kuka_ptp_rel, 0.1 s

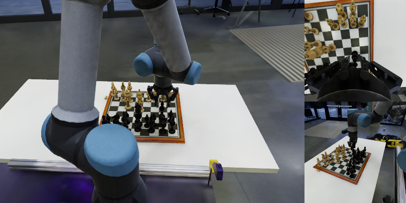R joints -212 -71 127 -146 -90 -26, 458 -126 84, 0 0 -100, -10 -99 0, 36. Camera -351 -99 685, 81 2 -59, 2 -100 -1

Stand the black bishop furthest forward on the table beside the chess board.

PTP_REL {A1 0.01, A2 0.71, A3 0.12, A4 -0.80, A5 0.00, A6 0.01}
GRIP(36.4)
